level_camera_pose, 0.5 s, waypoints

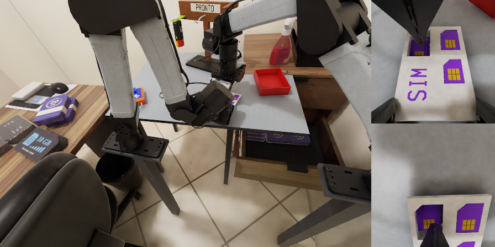R 106 415 530, 2 100 -2, 83 -3 -56, 0. L 75 428 457, 46 54 70, 84 0 -55, 67. Camera 438, -10 73 68, 99 14 0
R527604382502600498583497444000 L519607364546554570584500445067

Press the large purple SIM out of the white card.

R535595381499600503582502443000 L519607364546554570584500445026
